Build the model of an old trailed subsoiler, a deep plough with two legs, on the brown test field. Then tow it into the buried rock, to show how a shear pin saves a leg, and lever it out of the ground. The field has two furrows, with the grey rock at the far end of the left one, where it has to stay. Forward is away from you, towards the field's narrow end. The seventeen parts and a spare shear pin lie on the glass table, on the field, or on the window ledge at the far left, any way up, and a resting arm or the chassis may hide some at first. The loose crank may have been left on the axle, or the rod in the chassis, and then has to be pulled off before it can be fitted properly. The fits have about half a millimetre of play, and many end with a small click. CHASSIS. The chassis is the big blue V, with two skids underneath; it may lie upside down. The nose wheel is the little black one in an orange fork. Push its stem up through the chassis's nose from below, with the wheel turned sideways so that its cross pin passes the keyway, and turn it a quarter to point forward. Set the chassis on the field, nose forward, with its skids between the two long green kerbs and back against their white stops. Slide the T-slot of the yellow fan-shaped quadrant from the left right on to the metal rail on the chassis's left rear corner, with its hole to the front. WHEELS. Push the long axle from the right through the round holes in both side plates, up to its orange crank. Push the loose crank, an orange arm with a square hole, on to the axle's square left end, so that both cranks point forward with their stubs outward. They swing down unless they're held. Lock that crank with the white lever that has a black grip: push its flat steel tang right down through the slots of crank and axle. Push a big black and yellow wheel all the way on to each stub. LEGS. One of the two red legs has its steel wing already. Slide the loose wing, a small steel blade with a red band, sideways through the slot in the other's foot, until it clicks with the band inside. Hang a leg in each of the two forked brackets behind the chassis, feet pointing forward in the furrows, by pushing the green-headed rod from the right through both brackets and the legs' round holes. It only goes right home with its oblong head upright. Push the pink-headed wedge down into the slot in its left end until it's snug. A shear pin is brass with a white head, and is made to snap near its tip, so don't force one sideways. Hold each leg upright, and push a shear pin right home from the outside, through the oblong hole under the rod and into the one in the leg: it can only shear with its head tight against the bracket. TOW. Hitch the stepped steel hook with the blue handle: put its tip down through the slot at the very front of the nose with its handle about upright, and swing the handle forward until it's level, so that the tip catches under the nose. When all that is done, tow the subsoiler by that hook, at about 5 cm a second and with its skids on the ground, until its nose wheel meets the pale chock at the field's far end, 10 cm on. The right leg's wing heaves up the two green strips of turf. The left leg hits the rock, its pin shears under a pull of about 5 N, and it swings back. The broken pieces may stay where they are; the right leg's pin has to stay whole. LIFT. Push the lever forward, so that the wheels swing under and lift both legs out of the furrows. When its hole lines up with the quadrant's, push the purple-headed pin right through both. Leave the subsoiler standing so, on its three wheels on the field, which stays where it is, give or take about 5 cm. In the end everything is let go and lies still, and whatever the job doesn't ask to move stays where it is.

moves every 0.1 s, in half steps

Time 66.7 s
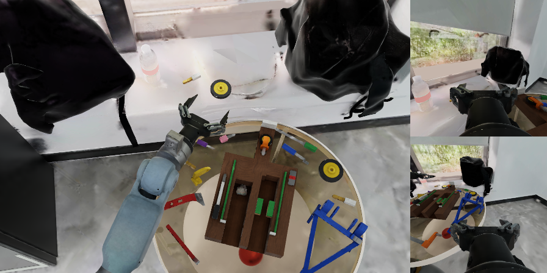C567 R595765258511557582599499486104e530728127 L503762394547525585587501451103e431763249

R528468511498500501460 L513456490504512499460
R554436522496502501460 L526414483509522496460
R569416529497502497460e674426462 L526384485514526497460e436482551
R567418528495502498467e701354443 L529386482512526497461e433476559
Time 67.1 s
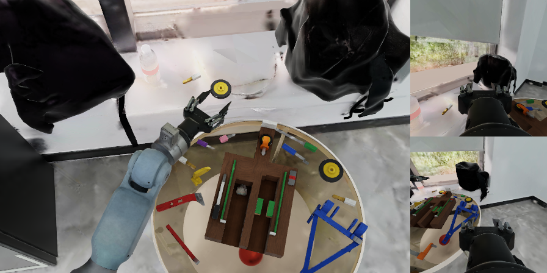C567 R606751263512557581599502484058e551723126 L509747391560520577579501439057e425761255

R544444541487500499479e704336472 L529388482514526499474
R526452561489500498489 L534390478514528497486
R492476563491500499500 L524406484510524498500
R475496557493502498500e598448548 L518418486510518498500
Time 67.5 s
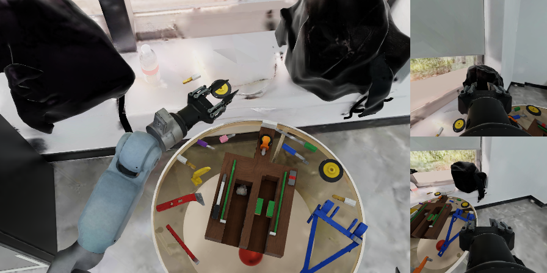C567 R610742275514563577598500482042e584700127 L515727387574513566566505425037e417756266

R460504557494500500500e589458553 L518426486510518498500
R473502534 L512456491506512500500e470476533
R473500536498498501500 L510456492505512502500e463470538
R468502551496500501500e577448566 L518448480506520504500
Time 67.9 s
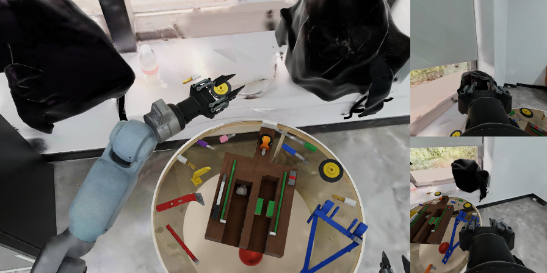C567 R604743284514565575598501481042e598693138 L518716383581510557557508418037e412751273

R461500560496498500500e590430587 L517430478510522503500
R462506558494500500500 L515436479510520505500
R463506559 L517442476510522505500
R465504559496500500500 L515442477510522505500e466450550
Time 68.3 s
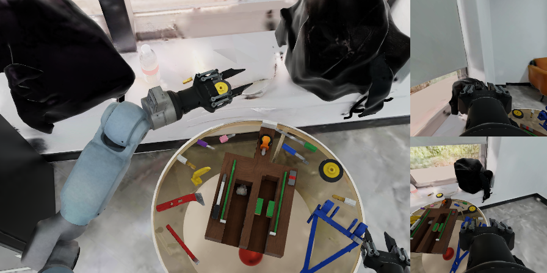C567 R596743297514567573598501480042e615679158 L522703378590509544542516411037e408744283

R466504556494500500500 L513446478508520505500e463446549
R466502561494500500500 L514450475509522507500
R469502559 L514454475508522505500
R469502559496502500500 L509462479509520507500
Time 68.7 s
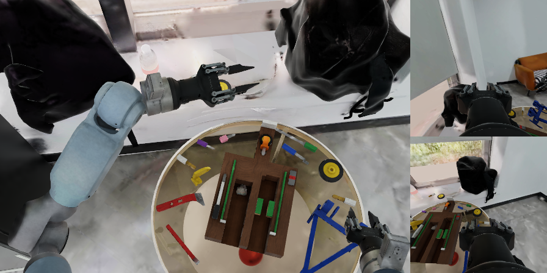C567 R588744309514570570598501480042e623667182 L526693372595510529526523406037e404735292

R468504560494502500500 L510470477510520509500e480450538
R468500562 L508474477510520509500e482448535
R467506558497502499500 L506484478509520512500
R462514556496502500500 L506490476509520512500
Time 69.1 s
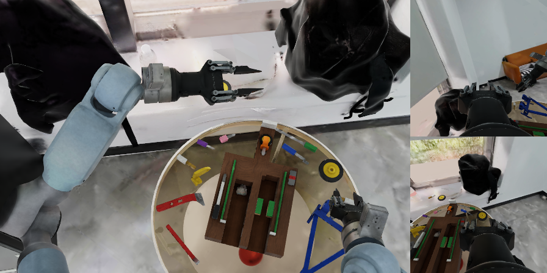C567 R581744321514572568598501478042e623659204 L528688365598516514509530405037e402726299

R458514553496500501500 L505492479508518510500
R461518548 L503494480509518512500
R455524545497502499500 L502496478510520513500e496456527
R451528540 L501494480510518513500e498456527
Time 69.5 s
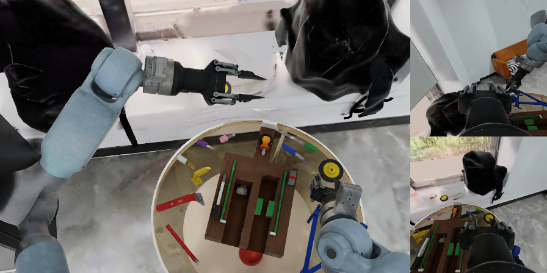C567 R571748330515573566597501478042e619657223 L529687359597524501492536407037e402718304

R451528540 L499498481508516514500
R451530540498502501500 L498498479508516516500
R451530539 L497498482508516516500
R451528540498500501500 L495498483508516516500
